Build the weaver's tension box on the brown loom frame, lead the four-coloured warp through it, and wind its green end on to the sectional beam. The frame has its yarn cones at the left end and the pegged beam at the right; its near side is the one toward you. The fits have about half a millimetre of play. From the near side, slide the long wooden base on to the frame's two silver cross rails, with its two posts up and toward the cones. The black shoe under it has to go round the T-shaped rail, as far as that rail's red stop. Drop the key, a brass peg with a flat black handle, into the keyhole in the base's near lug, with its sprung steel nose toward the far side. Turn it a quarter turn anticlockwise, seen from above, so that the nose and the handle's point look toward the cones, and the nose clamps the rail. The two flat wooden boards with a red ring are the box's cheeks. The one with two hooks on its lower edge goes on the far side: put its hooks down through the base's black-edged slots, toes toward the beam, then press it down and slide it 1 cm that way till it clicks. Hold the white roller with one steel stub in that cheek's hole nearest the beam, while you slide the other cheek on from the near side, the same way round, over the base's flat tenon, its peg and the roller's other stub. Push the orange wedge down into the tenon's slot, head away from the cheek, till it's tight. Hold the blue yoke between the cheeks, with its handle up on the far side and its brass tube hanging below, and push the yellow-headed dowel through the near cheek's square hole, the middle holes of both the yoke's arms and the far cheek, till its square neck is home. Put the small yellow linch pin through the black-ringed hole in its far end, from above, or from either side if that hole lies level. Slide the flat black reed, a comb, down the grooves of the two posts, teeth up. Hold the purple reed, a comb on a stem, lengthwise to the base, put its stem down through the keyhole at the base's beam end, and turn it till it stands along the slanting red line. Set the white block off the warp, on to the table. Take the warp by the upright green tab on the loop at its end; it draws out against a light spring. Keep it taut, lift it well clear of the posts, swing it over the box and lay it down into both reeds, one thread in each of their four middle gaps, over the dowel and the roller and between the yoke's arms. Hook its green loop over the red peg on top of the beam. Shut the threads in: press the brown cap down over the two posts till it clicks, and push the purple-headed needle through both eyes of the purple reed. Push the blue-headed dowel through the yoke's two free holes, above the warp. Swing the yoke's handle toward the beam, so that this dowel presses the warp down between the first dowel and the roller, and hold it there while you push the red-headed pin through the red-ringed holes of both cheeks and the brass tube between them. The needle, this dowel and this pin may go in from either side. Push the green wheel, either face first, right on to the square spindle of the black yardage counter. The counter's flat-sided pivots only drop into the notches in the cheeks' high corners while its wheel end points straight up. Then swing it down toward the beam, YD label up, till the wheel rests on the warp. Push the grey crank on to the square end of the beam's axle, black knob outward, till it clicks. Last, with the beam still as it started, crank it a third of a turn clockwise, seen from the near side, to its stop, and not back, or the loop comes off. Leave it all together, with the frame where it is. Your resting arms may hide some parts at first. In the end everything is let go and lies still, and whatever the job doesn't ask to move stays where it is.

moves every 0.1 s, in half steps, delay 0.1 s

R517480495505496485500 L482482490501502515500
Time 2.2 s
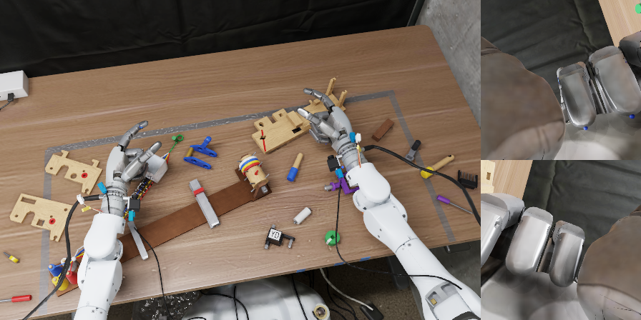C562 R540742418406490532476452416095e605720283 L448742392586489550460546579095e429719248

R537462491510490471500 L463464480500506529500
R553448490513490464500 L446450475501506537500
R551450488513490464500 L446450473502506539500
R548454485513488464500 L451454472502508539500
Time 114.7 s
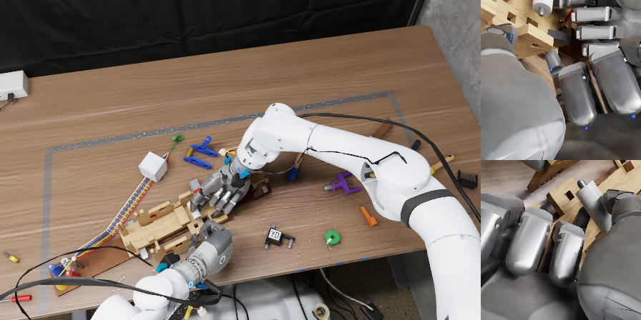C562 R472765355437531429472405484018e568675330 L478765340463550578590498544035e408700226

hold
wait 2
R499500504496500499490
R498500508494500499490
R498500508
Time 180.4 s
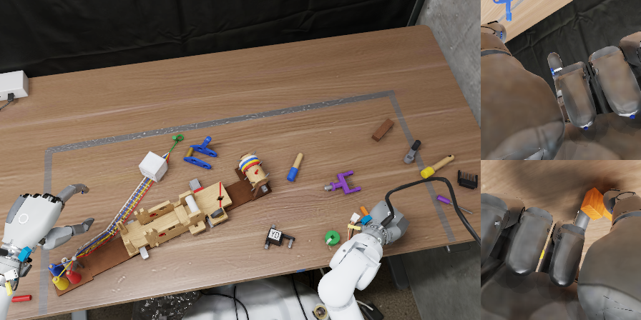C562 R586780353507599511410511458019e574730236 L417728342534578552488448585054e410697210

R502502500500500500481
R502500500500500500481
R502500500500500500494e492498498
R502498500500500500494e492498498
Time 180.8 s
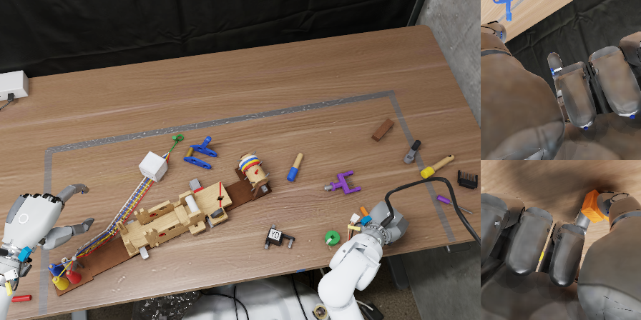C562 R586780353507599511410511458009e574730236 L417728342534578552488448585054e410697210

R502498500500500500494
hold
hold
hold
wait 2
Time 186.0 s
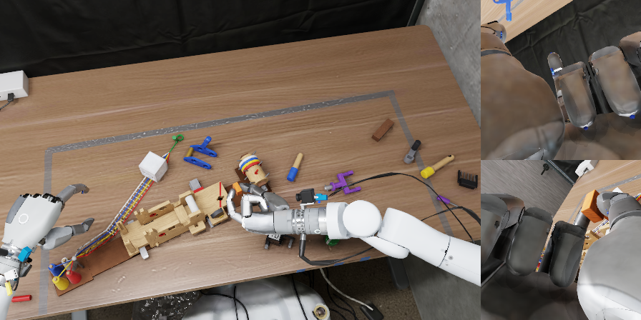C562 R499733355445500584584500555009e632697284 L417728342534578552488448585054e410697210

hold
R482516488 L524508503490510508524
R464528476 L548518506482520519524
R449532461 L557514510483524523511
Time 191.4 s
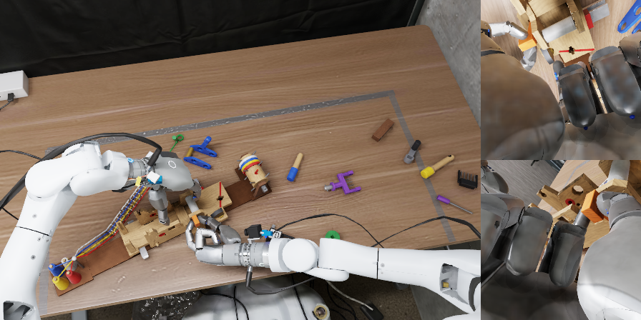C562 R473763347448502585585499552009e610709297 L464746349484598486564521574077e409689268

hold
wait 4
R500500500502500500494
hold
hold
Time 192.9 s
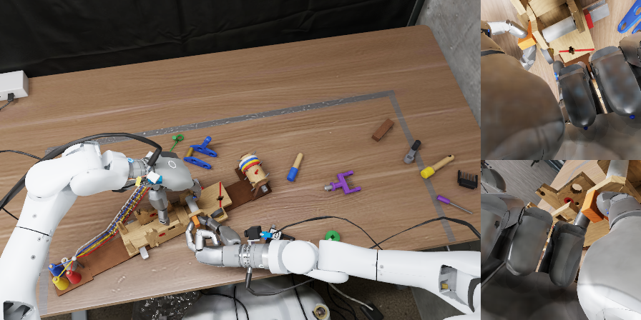C562 R474764347448501585585498552009e610710297 L464746349484598486564521574077e409689268

R500506500e498492512
R500506498e499490516
hold
hold
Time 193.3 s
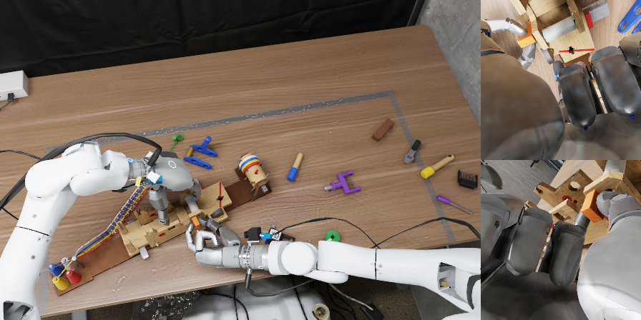C562 R473765347448501585585498552009e609709298 L464746349484598486564521574077e409689268

hold
hold
R502506500
R502512500
R500516500
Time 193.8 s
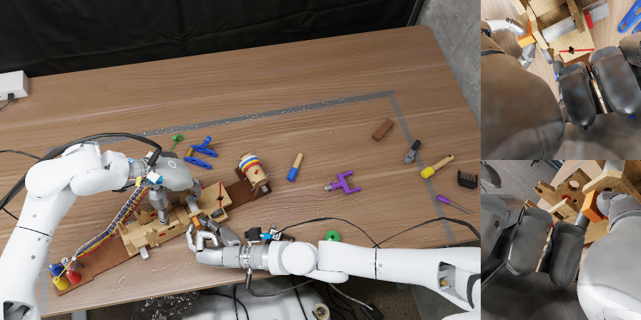C562 R474765347448501585585499552009e609709299 L464746349484598486564521574077e409689268

R500518500
R502518500e494496509
R502516498e494494511
R500514500
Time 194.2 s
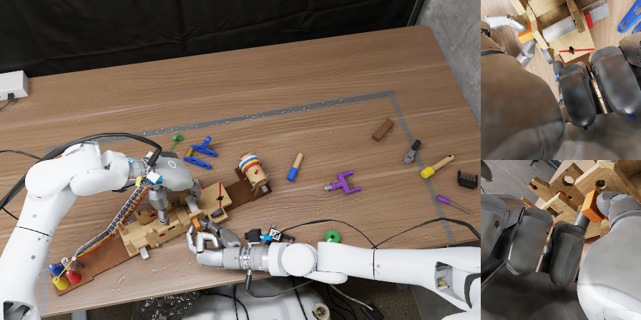C562 R474768347448501585585499552009e608709299 L464746349484598486564521574077e409689268

R500514500
R500510500
R500506498
hold
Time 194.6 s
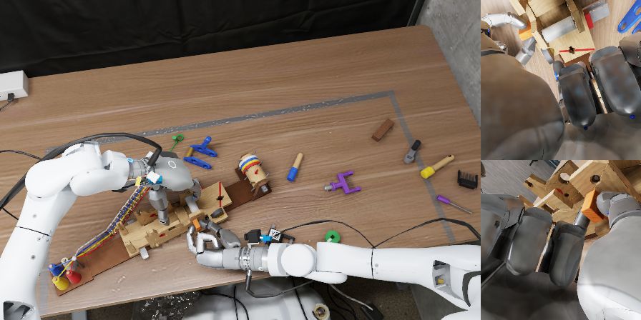C562 R474770347448501585585498552009e607709300 L464746349484598486564521574077e409689268

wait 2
R502506498
R504510499498500498494
R504514499
R505516497
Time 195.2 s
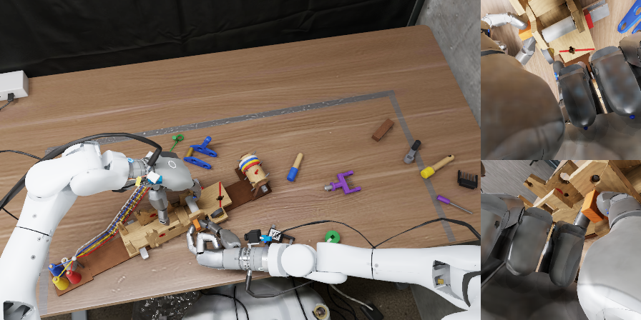C562 R473770347448501585585498552009e607709300 L464746349484598486564521574077e409689268

R507520497497500495494
R509522498497500495494e498492512
R509520498e498492512
R507520497
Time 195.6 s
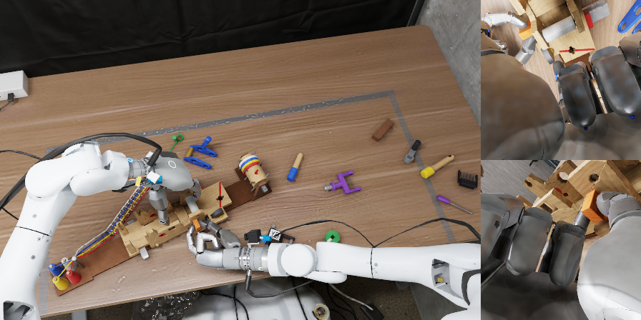C562 R473770347448501585585499552009e607709301 L464746349484598486564521574077e409689268

R507520497
R509520498
R509518498
R509518496
R509518496
R507518497
R509522496497500493494
R511528496497500493494
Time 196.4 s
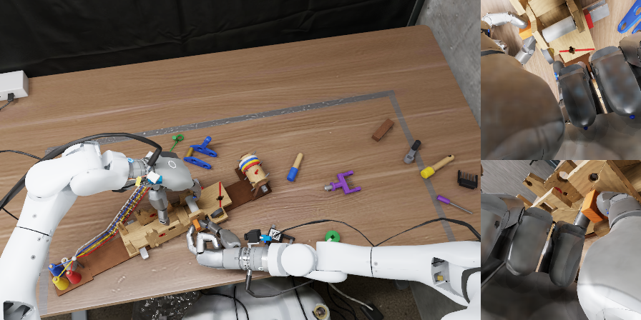C562 R473770347448501585585499552009e607708301 L464746349484598486564521574077e409689268

R513530497497500493494
R515534497496500491494
R513532497496500491494
R513532497497500493494
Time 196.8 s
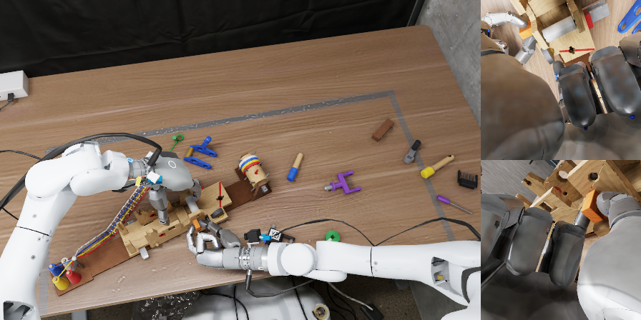C562 R473770347447502585585498553009e607708301 L464746349484598486564521574077e409689268

R515532497497502493494
R515532497497502493494
R515532495497502493494
R515530497498500491494
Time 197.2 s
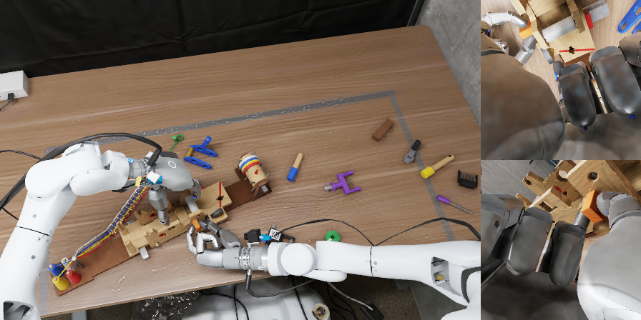C562 R473771347448501585585499552009e607708302 L464746349484598486564521574077e409689268

R515530497498500491494e501496504
R515532497497500493494
R515530495497502493494
R515532495495502493494
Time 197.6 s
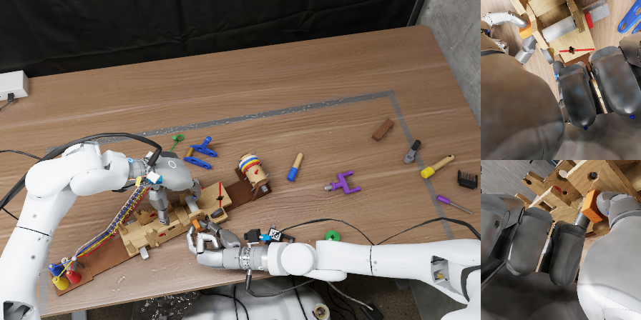C562 R473771347447501585585498553009e607708302 L464746349484598486564521574077e409689268

R517534495495502493494
R518536493497500493494
R520536494498500491494
R520536494496502491494
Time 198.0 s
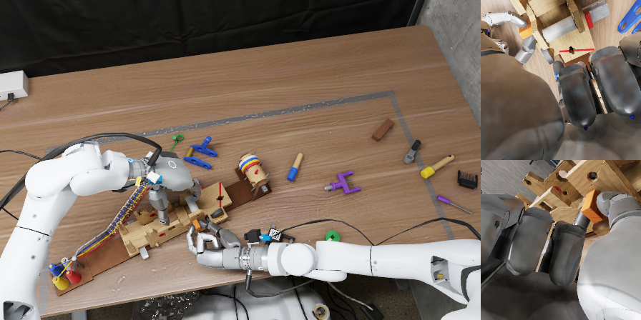C562 R473771347447501585585499553009e607708302 L464746349484598486564521574077e409689268

R518536493496502491494
R518536493496502491494
R520536494498500491494
R520536494497500493494
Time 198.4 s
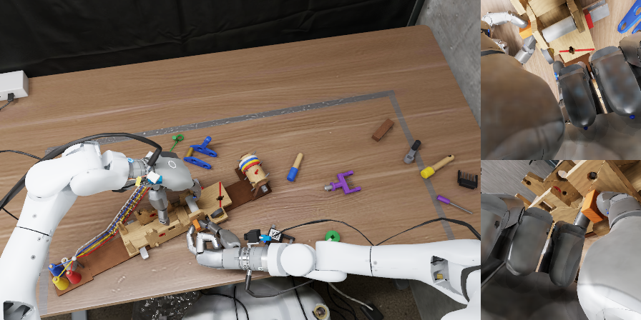C562 R473771347448501585585498552009e607708302 L464746349484598486564521574077e409689268

R518536493495500493494
R518536493496502491494
R518536493496502491494
R518536493496500491494
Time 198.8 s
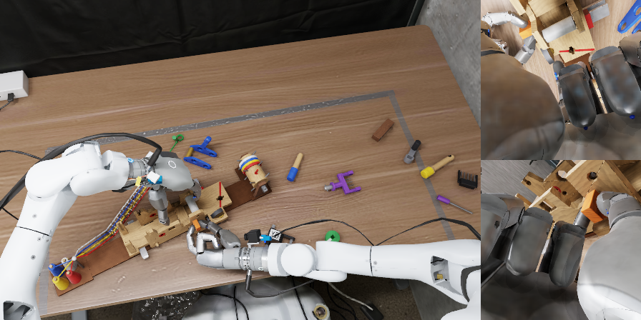C562 R473771347448501585585499552009e607708302 L464746349484598486564521574077e409689268

R518536493495500493494
R518536493497500493494
R511520496499500496514
R502504500500500498512
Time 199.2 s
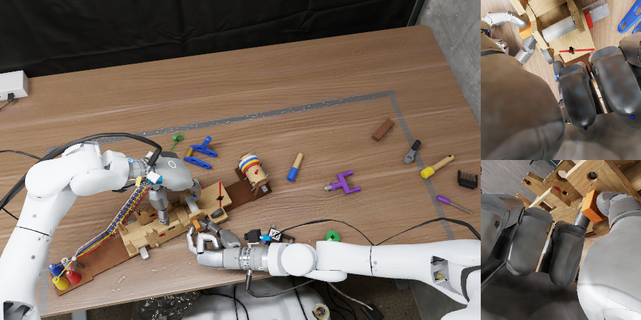C562 R473771347447501585585499553009e607708302 L464746349484598486564521574077e409689268

R504506499500500498519
R502498498500500500513
R503496496500500500506
R503494495
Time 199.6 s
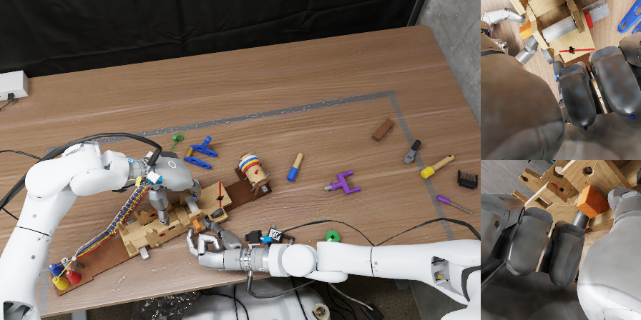C562 R474772347447502585585498553027e607708302 L464746349484598486564521574077e409689268

R503498496
hold
Re498494508
Re498494508
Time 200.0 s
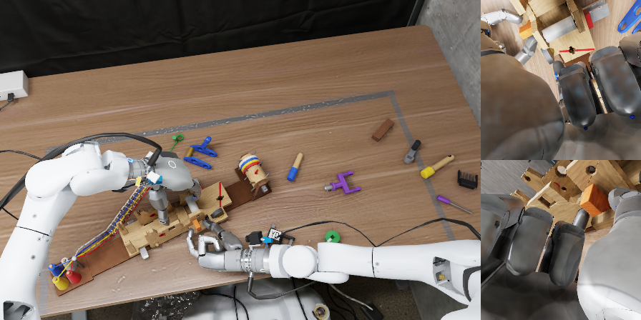C562 R475772346448502585585498552027e607707302 L464746349484598486564521574077e409689268

R500496502
R501496504
R501498504
hold
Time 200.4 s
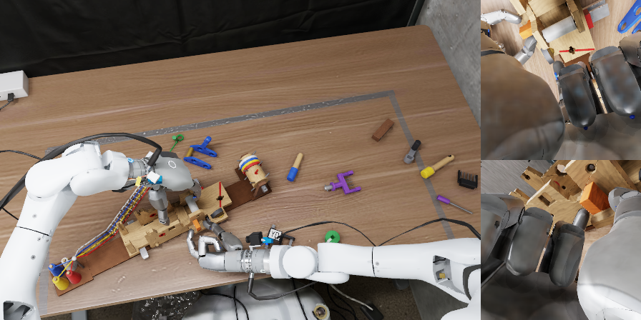C562 R475771346447502585585498553027e607707302 L464746349484598486564521574077e409689268

hold
hold
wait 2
R512486480498502500500 L507500526504496499500
R522470462496504501500 L516502552508492500500
